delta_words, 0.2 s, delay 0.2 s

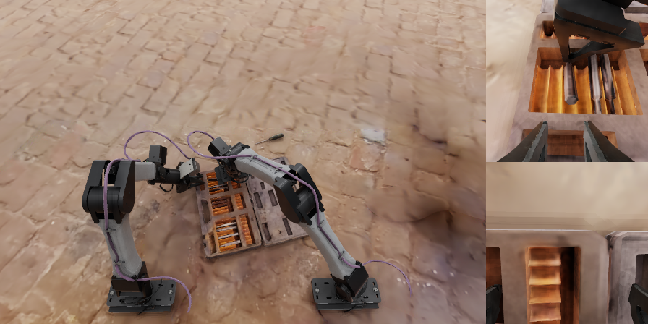R -34 901 542, 2 94 34, 96 -11 25, 90. L -169 887 513, 81 55 20, 25 -1 -97, 25. Camera 933, 0 83 56, 100 0 0

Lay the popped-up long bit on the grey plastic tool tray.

R right 1 down 8 near 3 tipnear 1 tipright 1 L right 12 down 3 near 1 ccw 1 open 1
